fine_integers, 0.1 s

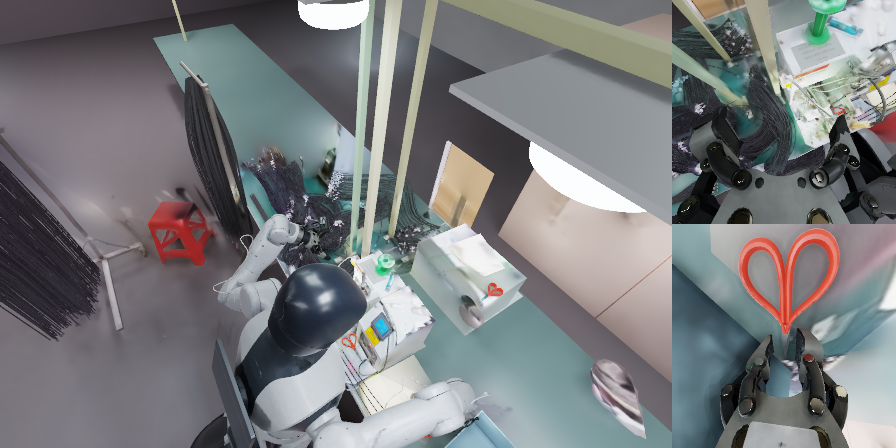R 447 -311 14, -6 -13 -99, 42 90 -14, 30. L 358 437 364, 74 -32 -59, -40 -91 -1, 121. Camera -77 -366 1523, 34 58 -74, 86 -50 0
44714,-31086,1418,-6783,-30299,2188,3008,35805,43684,36368,25878,-5512,13255,12060

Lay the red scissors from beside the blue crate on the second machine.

44714,-31086,1419,-6784,-30299,2189,2874,35805,43684,36368,25878,-5512,13255,12060
